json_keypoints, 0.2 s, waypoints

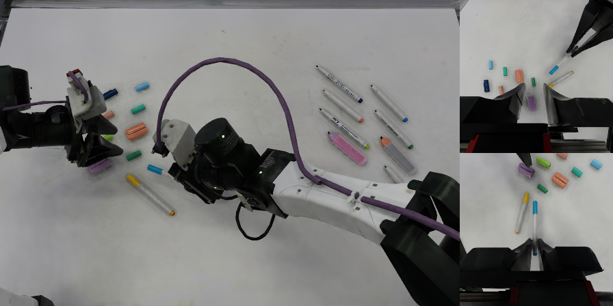R 272 81 65, 27 68 -68, 91 -40 -4, 11. L 344 225 100, 29 -81 -50, -93 -37 5, 46. Camera 4 1 802, 41 1 -91, 1 -100 -1
{"right": {"points": [239.4, -0.8, 146.4, 258.2, 87.0, 65.2, 286.4, 74.5, 64.1]}, "left": {"points": [308.4, 323.1, 160.3, 313.1, 213.4, 101.9, 374.3, 237.5, 98.6]}}

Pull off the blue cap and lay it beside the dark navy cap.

{"right": {"points": [262.8, -38.9, 168.2, 280.7, 54.5, 94.3, 299.8, 48.7, 94.2]}, "left": {"points": [311.9, 280.3, 164.9, 315.6, 170.8, 105.8, 377.9, 193.4, 105.0]}}
